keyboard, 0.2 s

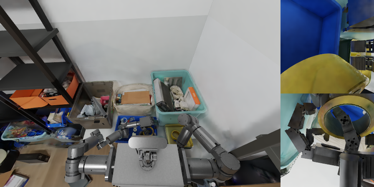R 52 1064 421, 9 12 99, 98 16 -11, 86, tips -58 -49 146, -93 -155 147, -63 -165 144, -6 -90 64. L 89 1080 477, 30 93 -22, 85 -15 51, 37, tips -57 85 126, -61 127 121, -39 154 127, -11 105 33. Camera 1214, -2 75 66, 100 3 0

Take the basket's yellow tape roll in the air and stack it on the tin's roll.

R> x24 L> a2 r8 s1 z4
